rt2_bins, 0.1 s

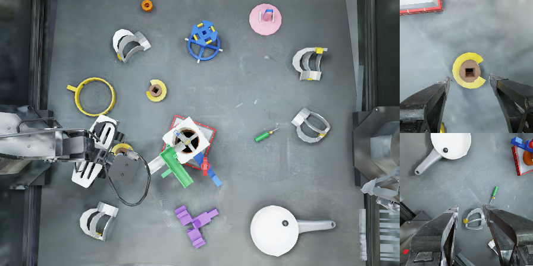R -79 -291 245, -18 41 -89, 58 78 24, 30. L -14 205 47, -9 -23 -97, -92 39 -1, 49. Camera -4 6 721, 6 0 -100, 0 -100 0

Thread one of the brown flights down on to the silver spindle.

0 128 128 128 128 128 128 126 128 127 126 128 128 128 44
